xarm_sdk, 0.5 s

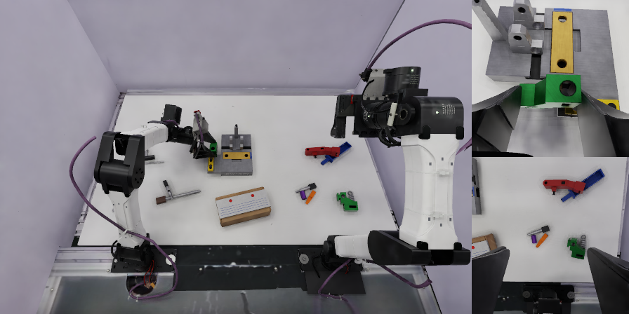R 277 -307 343, 63 -1 -78, 0 -100 1, 90. L 403 93 67, 1 -94 -35, -100 -2 2, 65. Camera -109 13 853, 51 -1 -86, -1 -100 1
right.set_servo_cartesian([277.4, -306.9, 342.6, 179.5, -38.9, 0.3])
right.set_gripper_position(845)
left.set_servo_cartesian([403.3, 93.1, 66.8, 176.2, -69.8, -85.5])
left.set_gripper_position(609)

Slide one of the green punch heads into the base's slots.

right.set_servo_cartesian([277.3, -307.1, 342.3, 179.5, -38.9, 0.3])
left.set_servo_cartesian([405.1, 84.9, 68.2, 177.2, -69.8, -87.1])
left.set_gripper_position(226)
